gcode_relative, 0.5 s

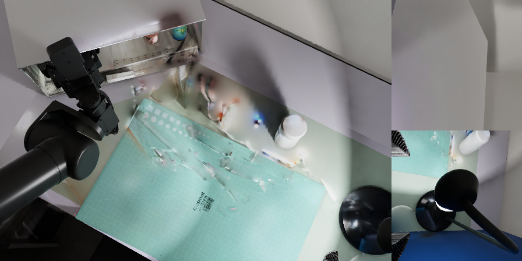R 260 -243 193, 54 4 -84, 11 -99 3, 105. L 403 482 83, 50 79 -34, 84 -54 -1, 77. Camera 164 22 941, 22 12 -97, 47 -88 0

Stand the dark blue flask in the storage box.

T2 G91 G1 X-0.6 Y-0.3 Z-0.6 A0.1 B0.2 C0.5 S92.2
